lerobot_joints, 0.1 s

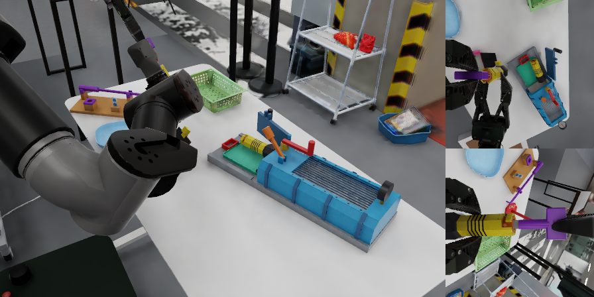R joints -44 -56 66 -125 -26 17 12, 421 39 220, 37 84 -39, 88 -20 42, 33. L joints -75 69 -61 -124 158 46 56, 385 104 325, 29 -51 -81, -31 -85 42, 13. Camera 63 -853 722, 40 70 -59, 87 -50 0
{"right_j1.pos": -43.8, "right_j2.pos": -55.5, "right_j3.pos": 66.4, "right_j4.pos": -124.8, "right_j5.pos": -26.3, "right_j6.pos": 16.8, "right_j7.pos": 12.0, "right_grip.pos": 35, "left_j1.pos": -74.8, "left_j2.pos": 69.1, "left_j3.pos": -60.7, "left_j4.pos": -123.8, "left_j5.pos": 157.6, "left_j6.pos": 46.4, "left_j7.pos": 55.9, "left_grip.pos": 14}

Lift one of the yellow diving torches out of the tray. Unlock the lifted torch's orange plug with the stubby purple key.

{"right_j1.pos": -43.9, "right_j2.pos": -55.4, "right_j3.pos": 66.3, "right_j4.pos": -124.4, "right_j5.pos": -26.3, "right_j6.pos": 16.5, "right_j7.pos": 12.1, "right_grip.pos": 0, "left_j1.pos": -76.3, "left_j2.pos": 70.6, "left_j3.pos": -59.9, "left_j4.pos": -124.0, "left_j5.pos": 159.8, "left_j6.pos": 48.0, "left_j7.pos": 57.0, "left_grip.pos": 0}
